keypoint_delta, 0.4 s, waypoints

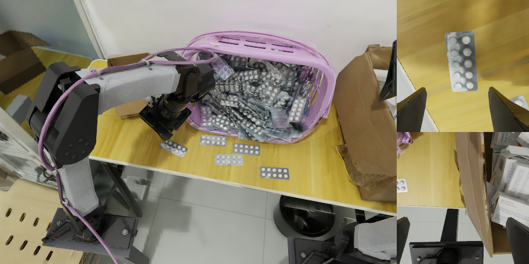R 421 403 348, 8 88 47, 99 -1 -15, 87. L -88 623 410, -39 90 21, 54 4 84, 56. Camera 716, 0 84 54, 100 0 0

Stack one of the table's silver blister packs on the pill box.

L514551499490498496505501498
